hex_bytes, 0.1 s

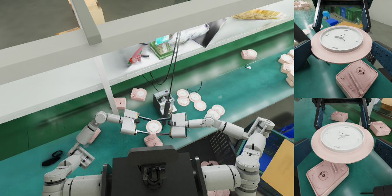R 68 1056 476, -91 41 10, 11 -1 99, 94. L -2 1060 482, 94 33 -8, -10 2 -100, 88. Camera 1254, -1 83 56, 100 1 0

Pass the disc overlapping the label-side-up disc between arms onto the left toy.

7F67FE7E38008008000008008008008008008001ED
